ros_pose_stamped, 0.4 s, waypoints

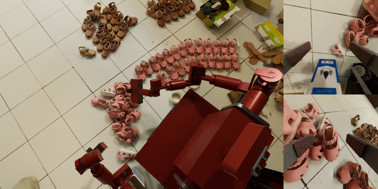R 586 -14 149, 72 21 -66, 60 -67 44, 77. L 404 402 235, 3 -1 -100, -3 -100 1, 94. Camera 285 150 1192, 17 -20 -97, -76 -65 0
right_pose: {position: {x: 0.5865, y: -0.0144, z: 0.1494}, orientation: {x: 0.819, y: 0.399, z: 0.407, w: 0.068}}
right_gripper: {position: 0.0766}
left_pose: {position: {x: 0.4043, y: 0.4020, z: 0.2346}, orientation: {x: 1.000, y: -0.014, z: 0.016, w: 0.007}}
left_gripper: {position: 0.0940}

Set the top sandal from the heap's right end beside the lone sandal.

right_pose: {position: {x: 0.6188, y: -0.0092, z: 0.1115}, orientation: {x: 0.811, y: 0.413, z: 0.409, w: 0.068}}
right_gripper: {position: 0.0732}
left_pose: {position: {x: 0.4042, y: 0.4018, z: 0.2345}, orientation: {x: 1.000, y: -0.014, z: 0.016, w: 0.006}}
